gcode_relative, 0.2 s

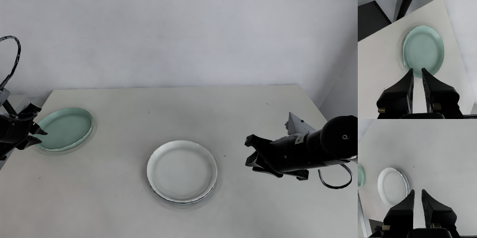R 279 -152 91, 36 38 -85, -27 -83 -49, 18. L 373 394 80, 54 -5 -84, 71 -51 48, 21. Camera 10 9 507, 71 2 -71, 1 -100 -2

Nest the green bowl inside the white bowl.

T1 G91 G1 X0.0 Y0.0 Z0.0 A0.0 B0.0 C0.0 S17.0
T2 G91 G1 X2.7 Y9.7 Z-3.3 A0.0 B0.4 C0.9 S21.6
